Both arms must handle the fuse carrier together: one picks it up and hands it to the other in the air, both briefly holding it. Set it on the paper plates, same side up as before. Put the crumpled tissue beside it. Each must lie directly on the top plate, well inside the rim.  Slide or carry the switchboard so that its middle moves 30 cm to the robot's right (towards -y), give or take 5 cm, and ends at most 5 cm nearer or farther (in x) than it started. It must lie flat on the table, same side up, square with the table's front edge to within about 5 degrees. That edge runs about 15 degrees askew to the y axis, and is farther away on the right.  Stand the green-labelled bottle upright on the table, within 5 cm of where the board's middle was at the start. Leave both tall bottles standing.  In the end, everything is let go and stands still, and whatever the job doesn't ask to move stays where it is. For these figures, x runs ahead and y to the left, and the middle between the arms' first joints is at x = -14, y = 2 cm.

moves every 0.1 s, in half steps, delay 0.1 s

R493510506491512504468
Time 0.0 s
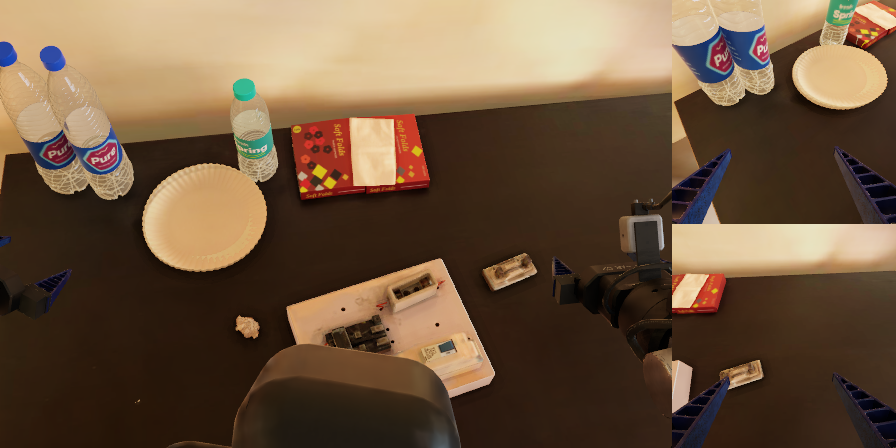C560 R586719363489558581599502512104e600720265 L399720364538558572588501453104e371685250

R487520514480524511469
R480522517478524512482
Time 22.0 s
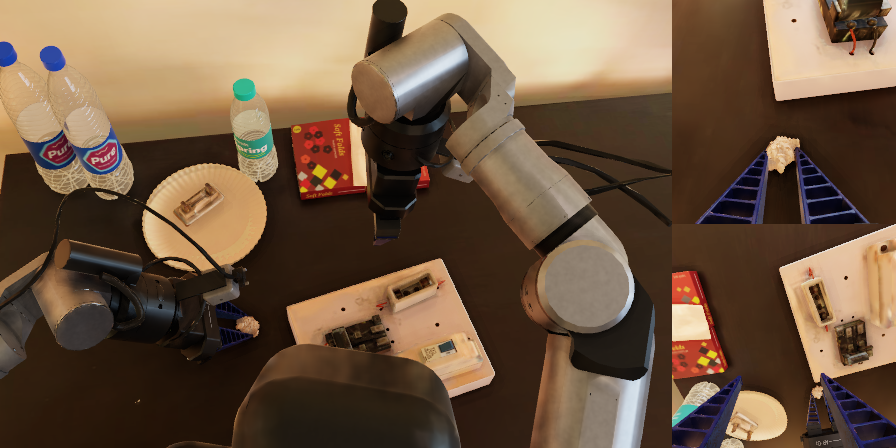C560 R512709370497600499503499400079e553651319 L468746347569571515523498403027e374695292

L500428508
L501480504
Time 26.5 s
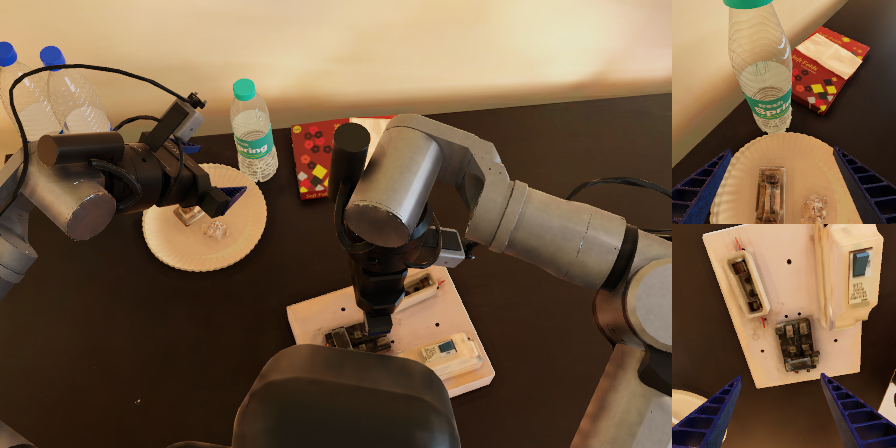C560 R508719343498600499517500401079e570652315 L458724403554561557572501431102e384695311

R497504488500490498500 L502498508508496492500
R499504488500492498500 L502496510506496492500
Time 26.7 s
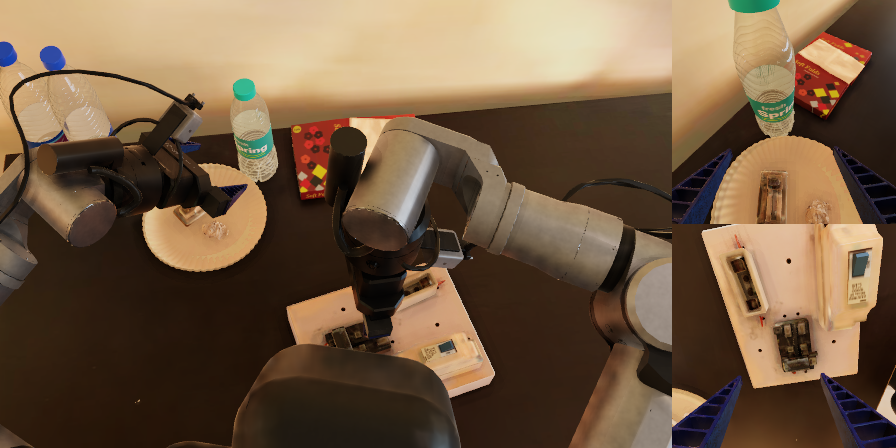C560 R507720342499600499520500402079e570652315 L458724403555558560573501432102e384696310

R499504488500492498500 L502496510506496492500
R500506490500490500500 L500496510508496492500
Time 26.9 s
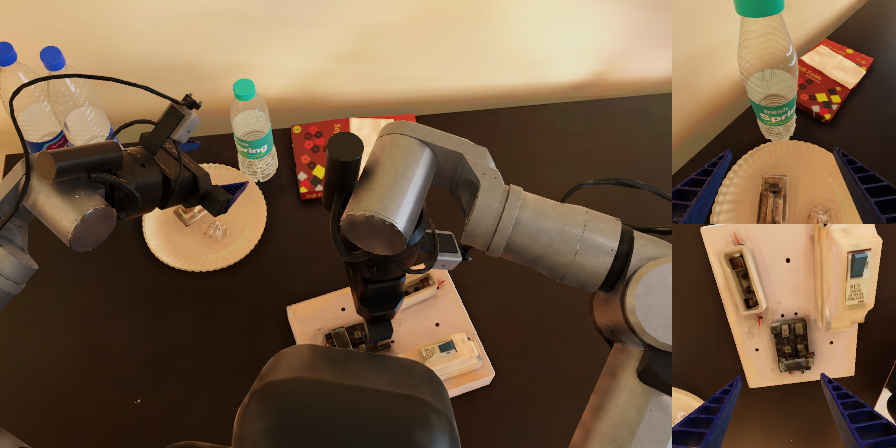C560 R507720341499600499523499403079e570652315 L458724405556555562574501433102e383697309

R498506490500490500500 L500498508508496492500
R498504490500490498500 L502496508508496492500
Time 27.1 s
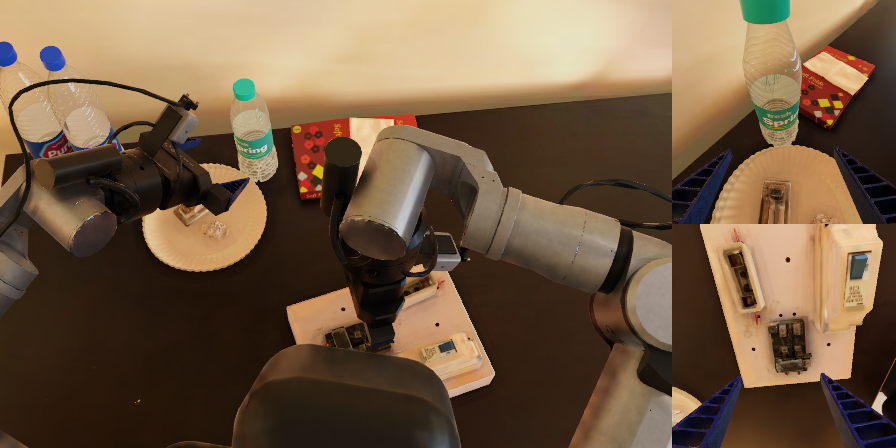C560 R507721340499600499526499403079e570652315 L458724406556551565575501434102e383699308

R498502490500490498500 L502496508506496492500
R498504490500490500500 L502496510506496492500
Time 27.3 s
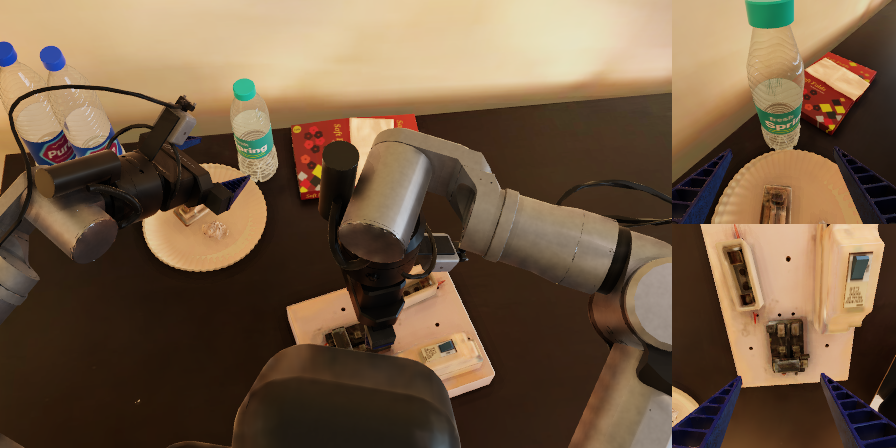C560 R507721339500600499530499404079e570652315 L458723406557548567576500435102e383700307

R499502494 L499496506505498495500
hold
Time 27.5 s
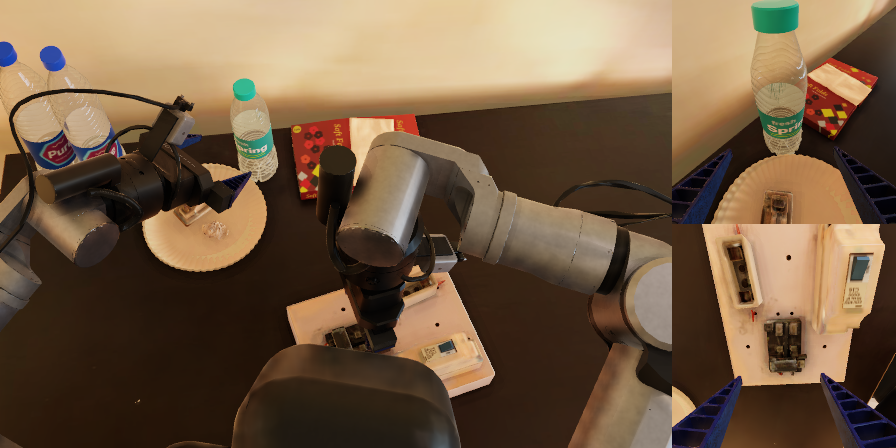C560 R507721339500600499532499405079e570652315 L458723407557546568577500436102e383701306

hold
hold
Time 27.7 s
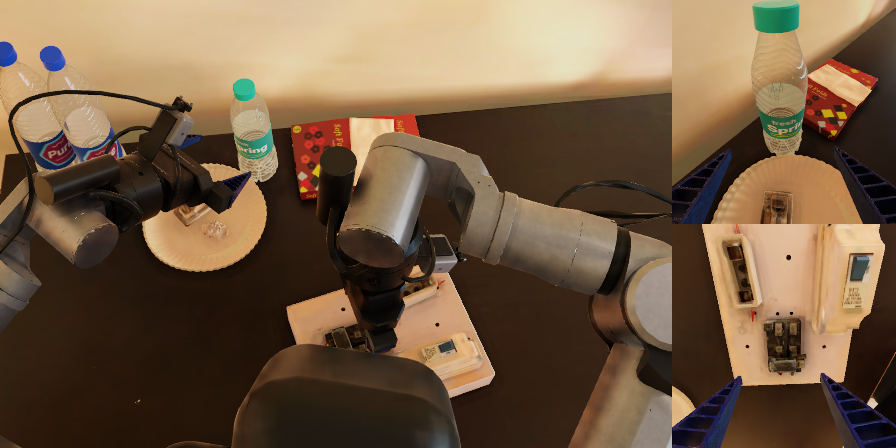C560 R507721339500600499532499405079e570653315 L458723407557546568577500436102e384702307

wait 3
R500528498500500500493 L517504518
R501554498500500500493 L534510539
R507568494498500499495 L540514546
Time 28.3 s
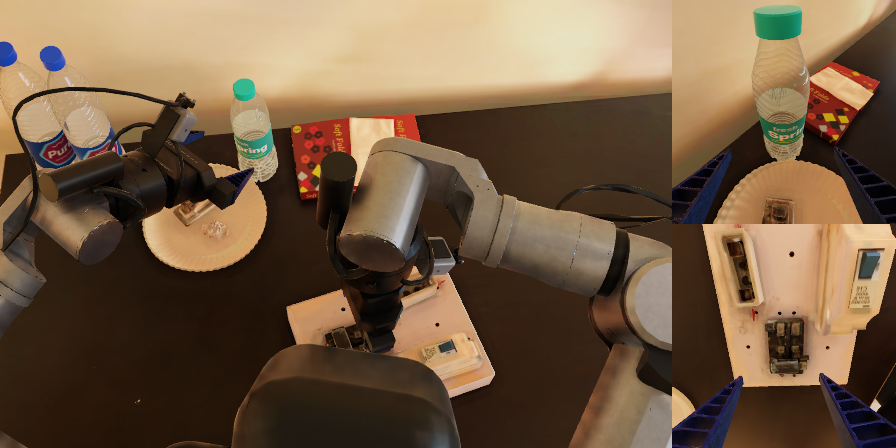C560 R507726339499600500532500405074e571655315 L462724411557545568577500436102e387703310

R504566493 L538514546
R502544493 L532508539500500500481
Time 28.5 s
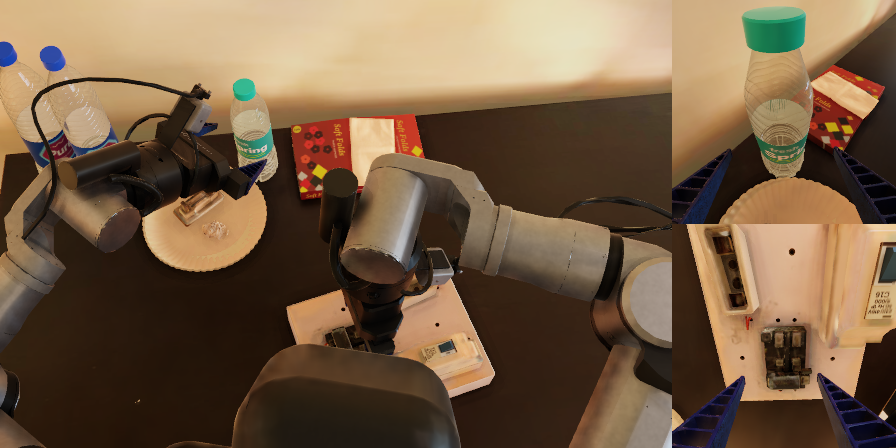C560 R507733339499600500532500405073e572658316 L466725416557545568577500436102e391704314

R501520496 L527504533498500500481
R500512498 L513502518498500500460
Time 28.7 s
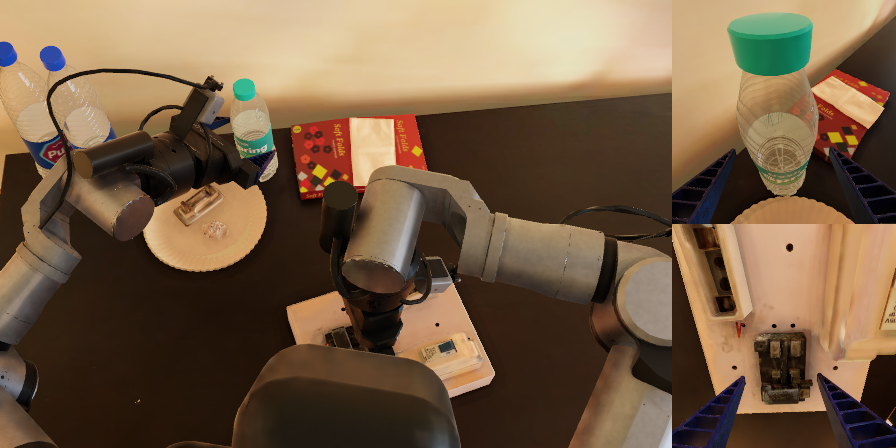C560 R507735338499600499533500405073e572659316 L469725419557545568577500436085e394705317

R501512498 L503502505500500500460
R501512498 L500504500500498502460
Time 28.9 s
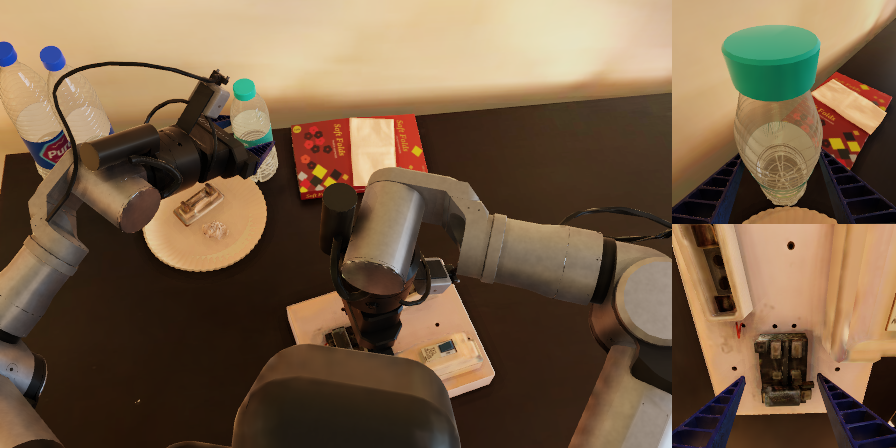C560 R507736338499600499532500405073e572659317 L469725420558545568576500436054e395705318

R501512498 L500504500500500502460
R501514498500500498484 L503504497498502500460
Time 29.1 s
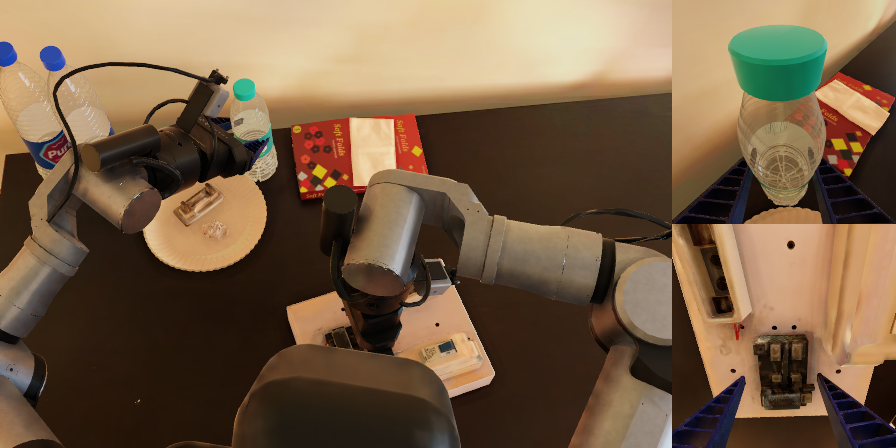C560 R507737338499600499532500405073e572660317 L469725420557545569577501436053e395705318

R501512498500500498484 L500504500498500500460
R501512498500500500492 L503488505500500500460
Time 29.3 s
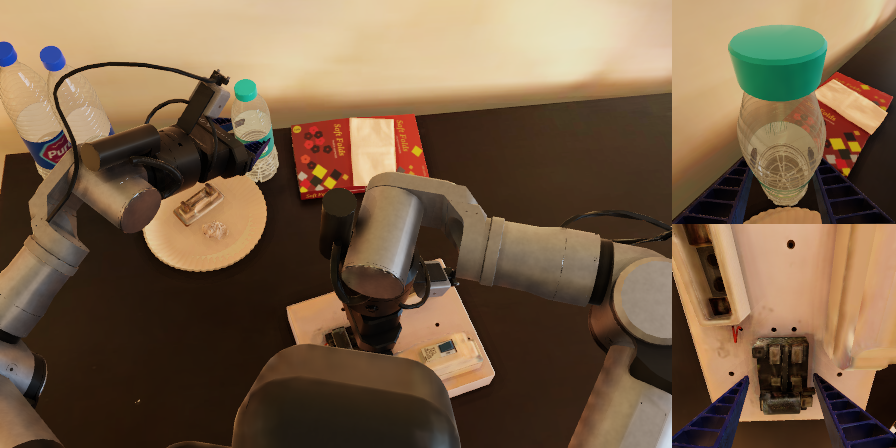C560 R507738338500600500533500405058e572660317 L469725420557545568577500436052e395705318

R501512498 L506470509
R501508498500502498460 L506460507
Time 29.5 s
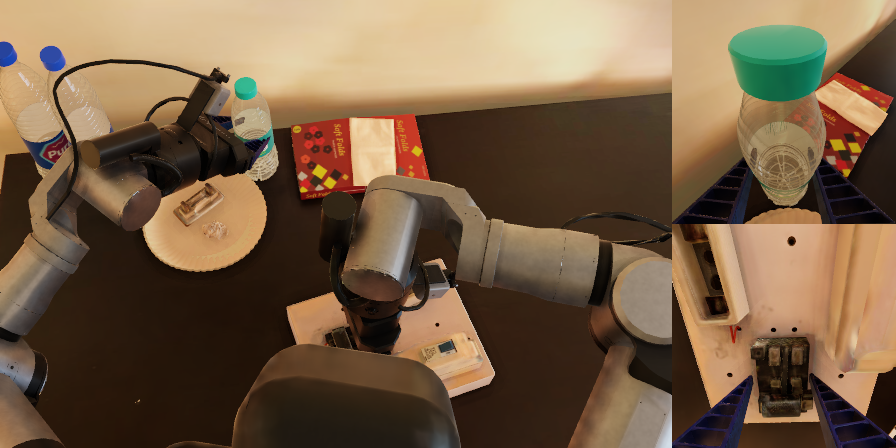C560 R507739338499600500533500406058e572661317 L470722421558545568576500435052e396704319

R502504500500502498460e499510502 L501464504
R502502500500500498460e499510502 L499470502
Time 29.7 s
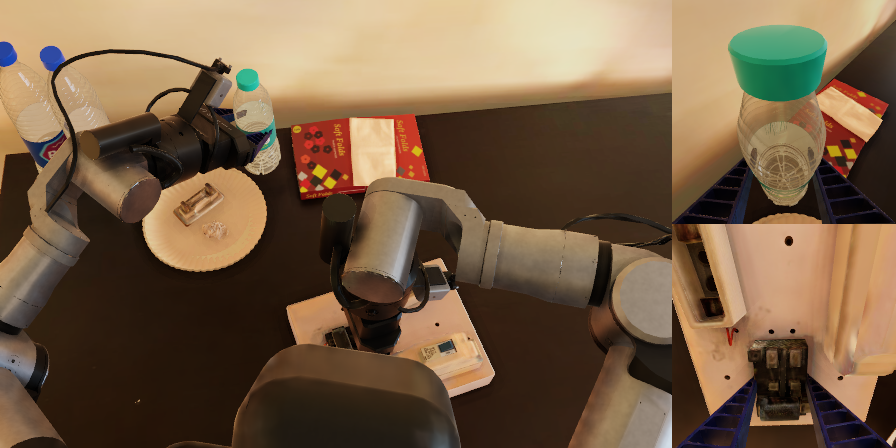C560 R507739338500600500532500405048e572661317 L470719421558545568576500435052e396702320

R500502500498500500460 L499476502
R500502500498500500460 L500480500
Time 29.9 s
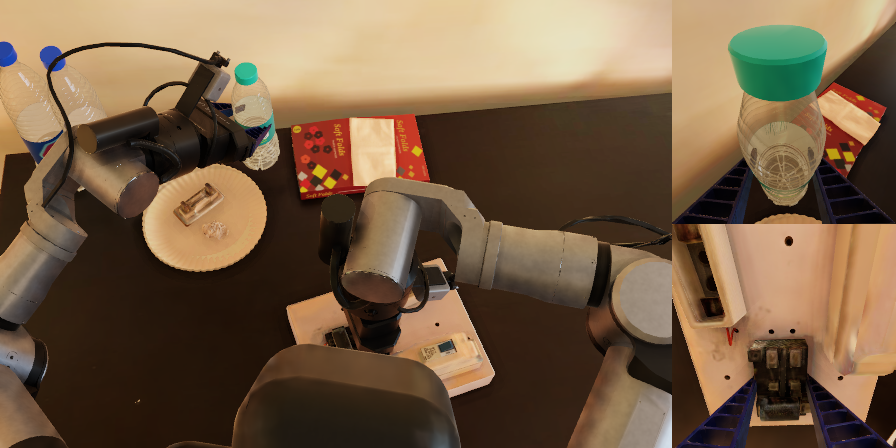C560 R507739338500600500532500405048e572662317 L470716421558545568576500435052e396701321

L500484500
L500486500
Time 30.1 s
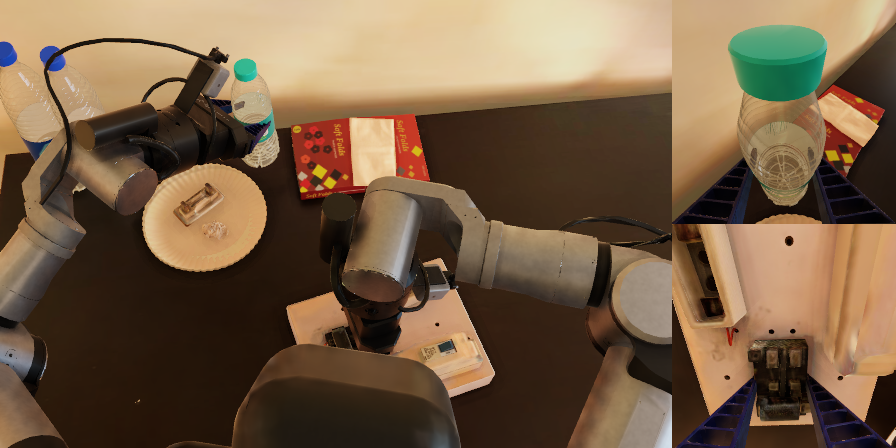C560 R507739338500600499533500405048e572662317 L470715421557545568576500436052e396700321

L500486500
L499486502
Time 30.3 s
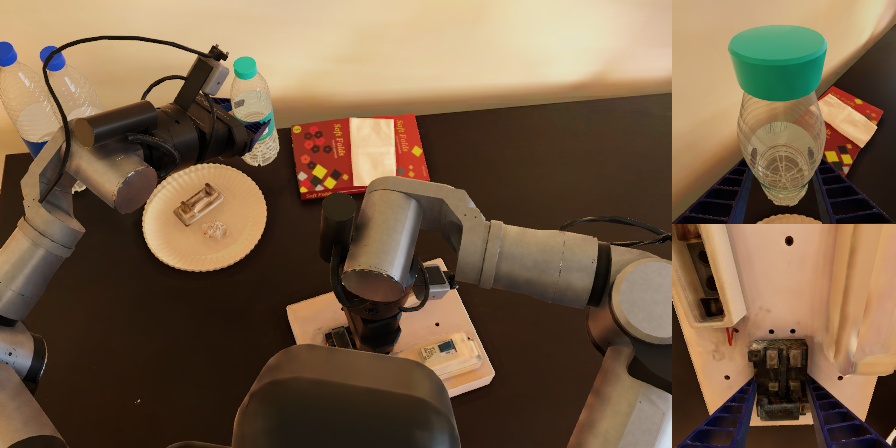C560 R507739338500600499533499405048e572662317 L470714421557545568576500436052e396700322

L500486502
L498488500
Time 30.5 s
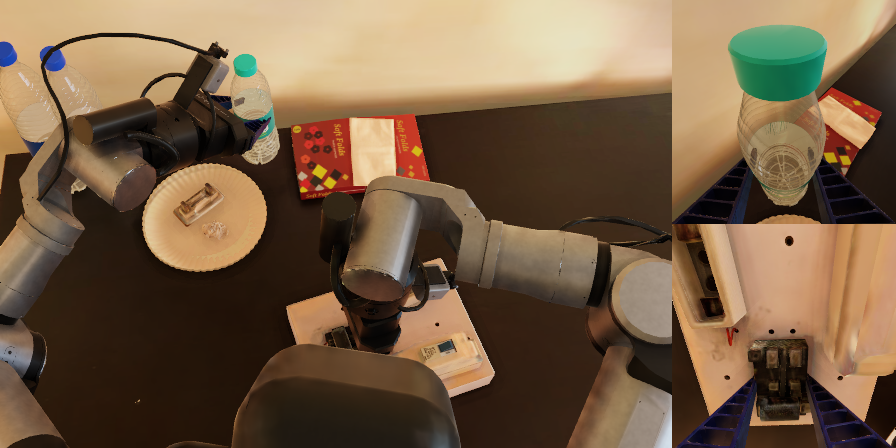C560 R507739338500600499533499405048e572662317 L470713421558545568576500435052e396699322

L498494500
hold
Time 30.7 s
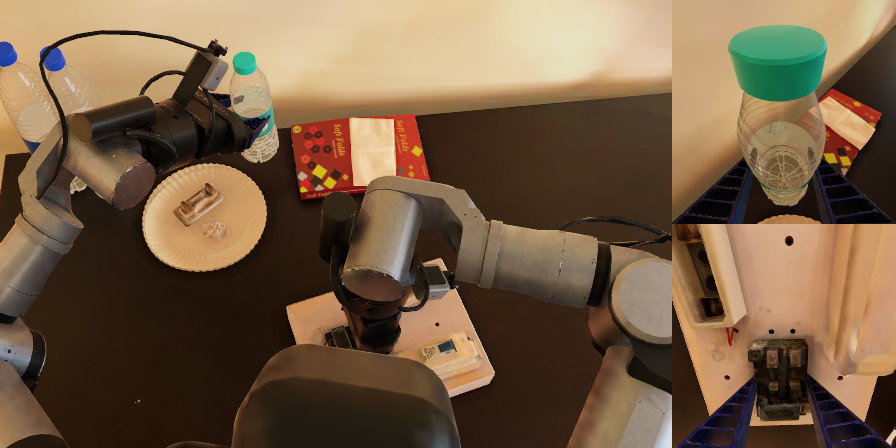C560 R507739338500600499533499405048e572662317 L470712421557545568576500436052e396699322

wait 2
R514502499 L512498481500504500490
R528502497500502500490 L525500459498510500490
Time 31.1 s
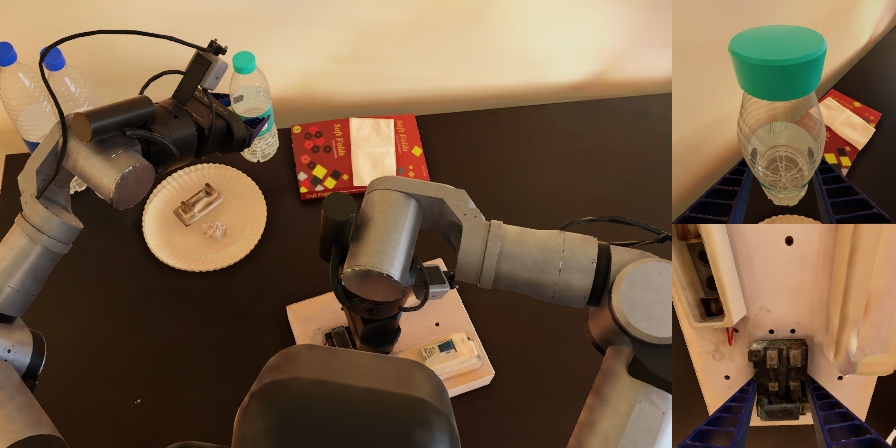C560 R508739338499600499532500405048e573662317 L471711420558545568576500435052e396699321

R544502493500504498490 L532504447498516500490
R550502492500504498490 L534504444500518500490
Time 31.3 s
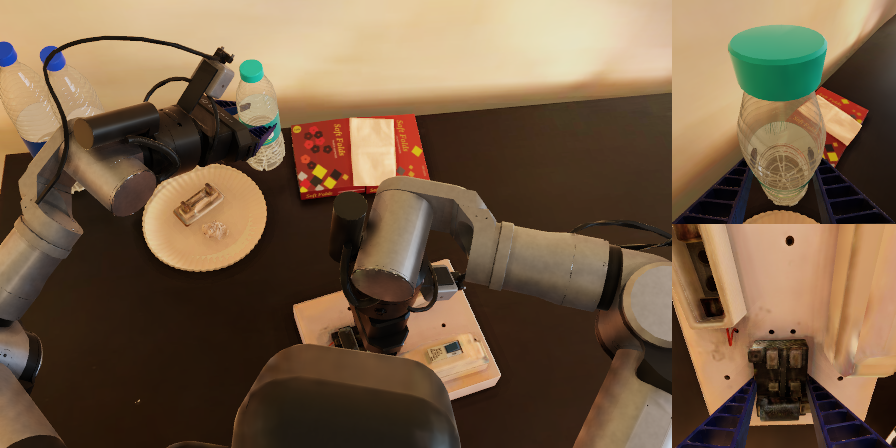C560 R512739338499600499531500405048e576662315 L475712414562545564572499430052e395699320

R554502493 L533504442500516500490
R554500493500504498490 L533504440500516502490
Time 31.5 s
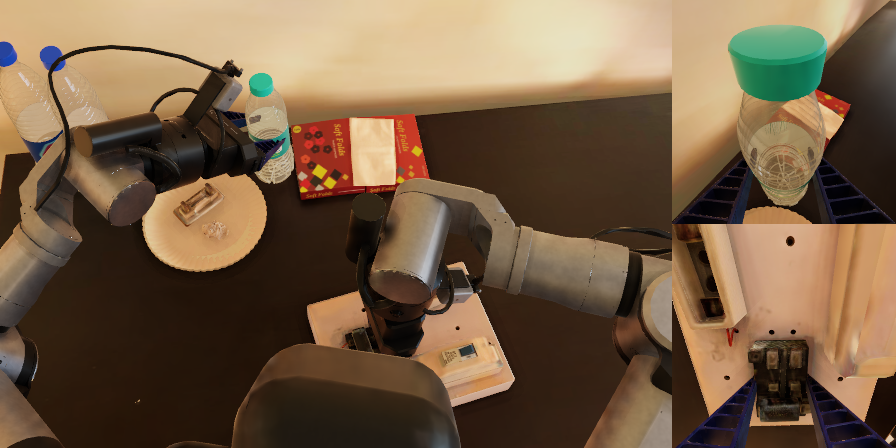C560 R517739337499600499530500405048e580662313 L478712408566545560567499426052e393700319

R551500491 L535504440500516502490
R551500491500504498490 L535504442500516500490
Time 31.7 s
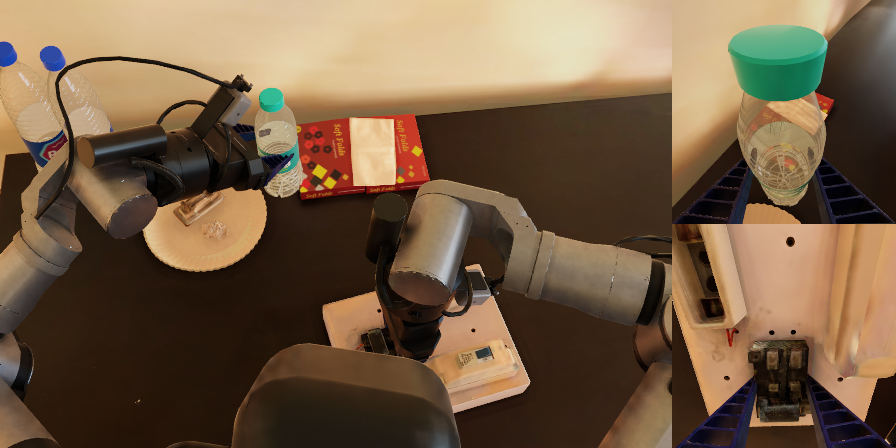C560 R522739337500600499528499404048e584662310 L482712402569546556563500422052e392700318

R551500491500504500490 L535504442500518500490
R551500491500504500490e542508469 L533504442500518500490
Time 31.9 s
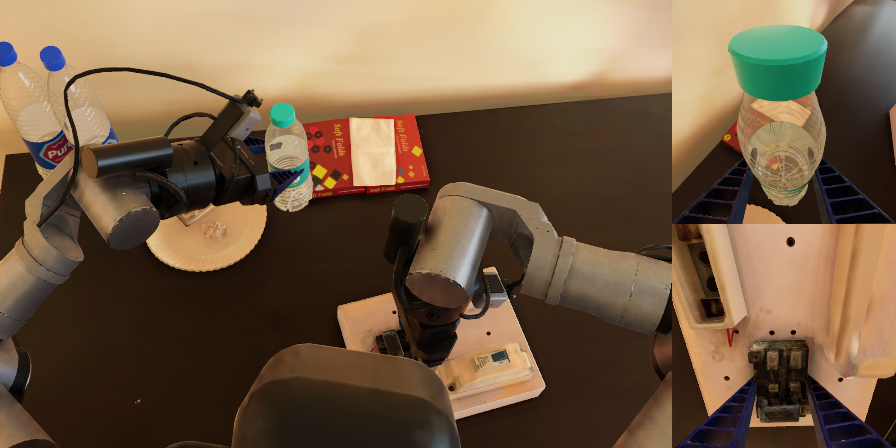C560 R528739336500600499527499404048e589662307 L486713395573546551557500418052e392701317

R551500491500504500490e538510470 L533504440500516500490
R551500491500504498490 L533504440500516500490
